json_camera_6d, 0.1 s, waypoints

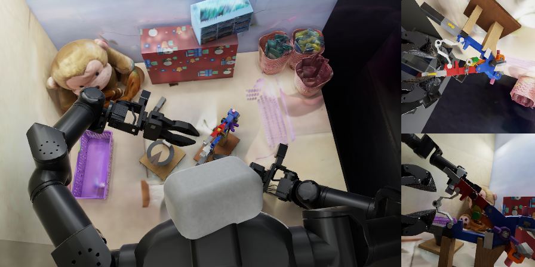R 51 81 1124, -92 -38 12, 3 23 97, 35. L -20 15 1088, 93 28 22, 35 -62 -70, 33. Camera 1266, -2 -35 -93
{"right": {"position": [0.051, 0.081, 1.124], "rotation": [0.393, -0.897, 0.202, 0.028, 0.232, 0.972], "gripper": 0.035}, "left": {"position": [-0.020, 0.015, 1.088], "rotation": [0.060, -0.732, 0.679, 0.353, -0.621, -0.700], "gripper": 0.033}}

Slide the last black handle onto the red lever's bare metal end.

{"right": {"position": [0.076, 0.070, 1.095], "rotation": [0.089, -0.990, -0.106, 0.020, -0.105, 0.994], "gripper": 0.034}, "left": {"position": [-0.059, 0.029, 1.126], "rotation": [0.183, -0.845, 0.503, 0.621, -0.297, -0.725], "gripper": 0.034}}
